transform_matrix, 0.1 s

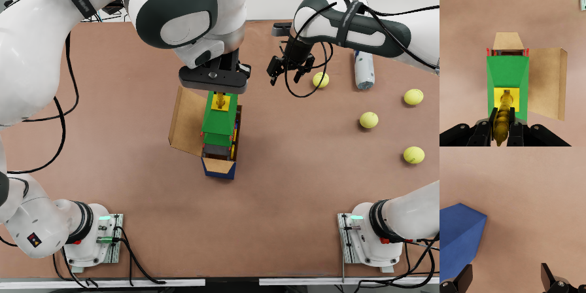R 436 -190 273, -28 15 -95, 24 -95 -22, 88. L 272 26 498, 0 0 -100, 16 99 0, 19. Camera -81 21 1039, 35 1 -94, 0 -100 -1
right matrix: 0.930 0.237 -0.279 0.436 0.285 -0.947 0.146 -0.190 -0.230 -0.215 -0.949 0.273; gripper: 0.088
left matrix: -0.988 0.158 0.001 0.272 0.158 0.988 0.004 0.026 -0.001 0.004 -1.000 0.498; gripper: 0.019

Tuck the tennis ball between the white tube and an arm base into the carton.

right matrix: 0.905 0.361 -0.226 0.432 0.387 -0.918 0.083 -0.238 -0.178 -0.162 -0.971 0.254; gripper: 0.089
left matrix: -0.988 0.156 0.003 0.272 0.156 0.988 0.004 0.026 -0.002 0.004 -1.000 0.498; gripper: 0.000
